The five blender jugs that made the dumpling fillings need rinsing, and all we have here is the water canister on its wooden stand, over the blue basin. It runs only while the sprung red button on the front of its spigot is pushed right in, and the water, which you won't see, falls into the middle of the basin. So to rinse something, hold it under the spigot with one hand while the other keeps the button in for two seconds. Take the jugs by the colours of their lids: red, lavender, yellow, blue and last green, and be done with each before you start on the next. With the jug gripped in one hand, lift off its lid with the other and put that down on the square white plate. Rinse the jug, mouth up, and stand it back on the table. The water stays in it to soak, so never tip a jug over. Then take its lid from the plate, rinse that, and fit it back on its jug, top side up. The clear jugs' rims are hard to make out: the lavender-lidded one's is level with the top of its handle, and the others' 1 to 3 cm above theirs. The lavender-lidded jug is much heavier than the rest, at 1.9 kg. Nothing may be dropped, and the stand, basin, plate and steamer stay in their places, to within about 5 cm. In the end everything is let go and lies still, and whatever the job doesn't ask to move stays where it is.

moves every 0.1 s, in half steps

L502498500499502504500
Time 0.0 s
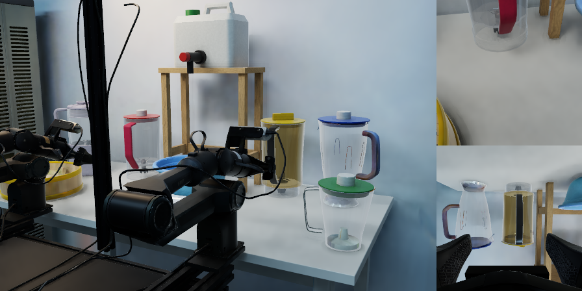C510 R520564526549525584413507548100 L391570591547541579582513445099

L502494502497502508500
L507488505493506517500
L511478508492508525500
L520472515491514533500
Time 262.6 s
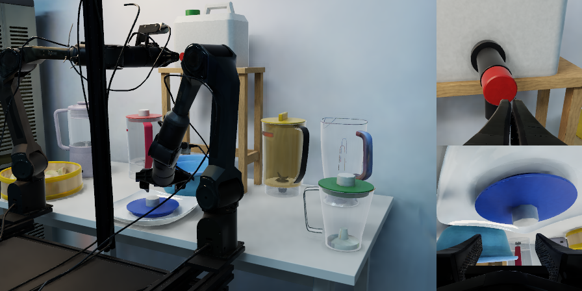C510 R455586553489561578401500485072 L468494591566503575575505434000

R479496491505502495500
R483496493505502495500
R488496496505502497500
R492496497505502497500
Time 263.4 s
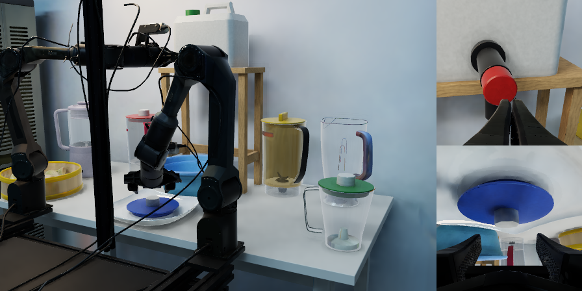C510 R449586549489560579401503484073 L468494591566503575575505434000

R504496503505504497500
R505496505
R505498505
R505498505
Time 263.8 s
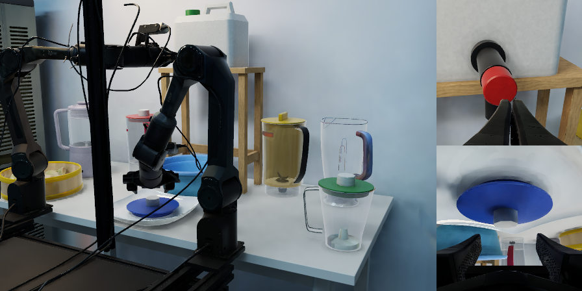C510 R449586549490560579401504485073 L468494591566503575575505434000

R506498503
R506496503
R504498501
hold
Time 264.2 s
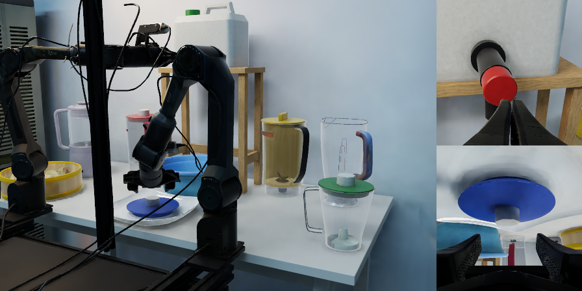C510 R449585550491559581401505486073 L468494591566503575575505434000

hold
hold
hold
R502508502
R501514506
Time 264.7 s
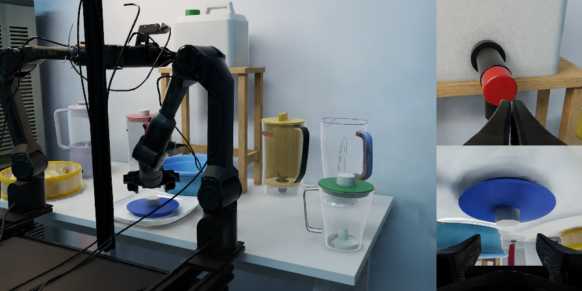C510 R449586550492559580401505486073 L468494591566503575575505434000

R498528514
R497536520
R498540524
R496538526
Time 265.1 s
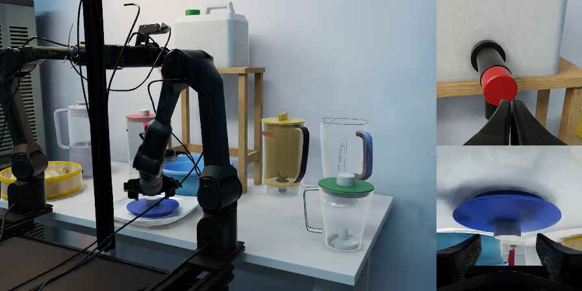C510 R449592552492560580401506486073 L468494591566503575575505434000

R496528524
R495518521
R496506515503498505491
R496500512503498505491
